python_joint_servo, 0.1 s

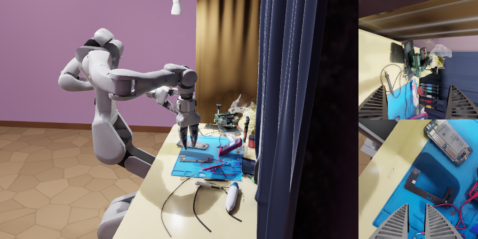R joints 2 -70 -92 -135 2 -35 78, 412 -170 93, 5 12 -99, 87 49 10, 32. L joints 154 -16 -14 -163 -99 21 26, 360 250 148, 92 -3 -38, 38 -1 93, 119. Camera 530 -1766 802, -10 93 -34, 99 10 0
right.servo_j([0.027, -1.217, -1.599, -2.350, 0.041, -0.606, 1.359])
right.gripper.move(0.032)
left.servo_j([2.683, -0.284, -0.241, -2.848, -1.721, 0.374, 0.448])
left.gripper.move(0.119)

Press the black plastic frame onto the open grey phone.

right.servo_j([0.217, -1.092, -1.774, -2.228, 0.050, -0.424, 1.368])
